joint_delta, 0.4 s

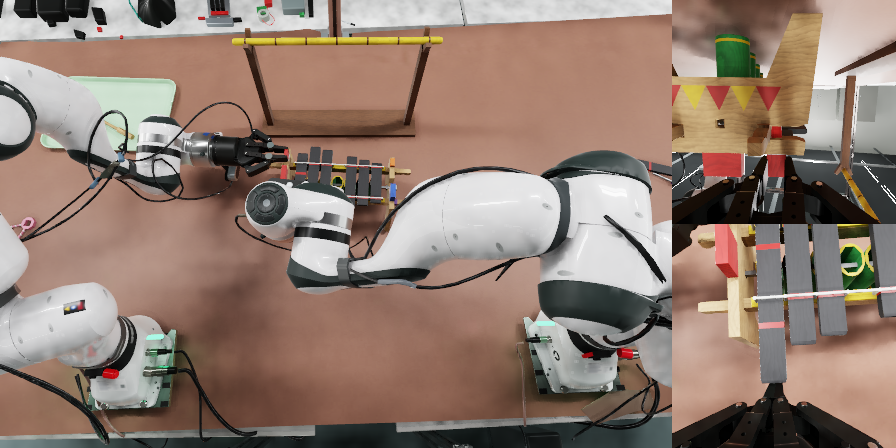R joints 81 34 -9 -97 -9 133 87, 239 122 125, 21 -2 -98, -13 -99 -1, 0. L joints 15 41 -29 -125 -85 108 -20, 445 150 149, -10 -99 0, 99 -10 0, 20. Camera -90 16 1039, 36 1 -93, -3 -100 -2

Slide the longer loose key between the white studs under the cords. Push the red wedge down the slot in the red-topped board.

R482504504508501501469500 L500500500500500500500480
